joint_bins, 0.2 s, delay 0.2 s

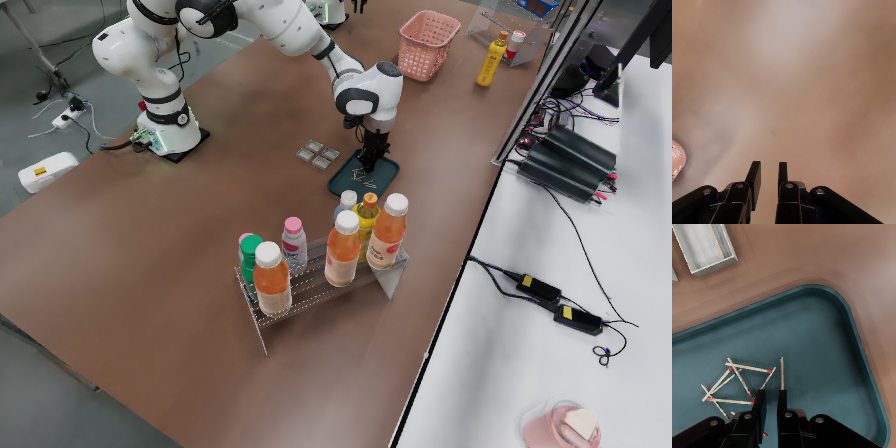R joints -4 43 25 -102 -25 138 -123, 613 -304 25, 0 -1 -100, 37 93 -1, 12. L joints -58 -9 4 -129 0 125 2, 320 124 292, 4 -7 -100, -80 -60 1, 18. Camera 888 -1139 884, -24 54 -81, 87 49 6

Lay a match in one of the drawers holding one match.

128 128 128 128 128 128 128 37 128 128 128 128 128 128 128 52
